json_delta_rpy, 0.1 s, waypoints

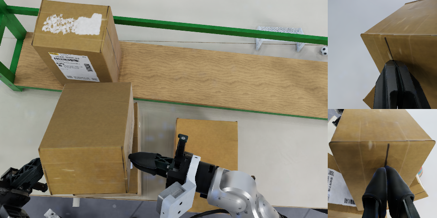R 218 25 246, 14 99 -9, 59 -1 81, 0. L 191 175 241, 60 -65 46, -10 -63 -77, 0. Camera 136 -35 827, 29 4 -96, 14 -99 0

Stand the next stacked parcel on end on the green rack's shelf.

{"right": {"position": {"x": -7.1, "y": 4.4, "z": 45.6}, "rotation": {"roll": 6.4, "pitch": -4.3, "yaw": 2.6}}, "left": {"position": {"x": -2.7, "y": -10.1, "z": 44.5}, "rotation": {"roll": -0.7, "pitch": -6.9, "yaw": -2.6}}}
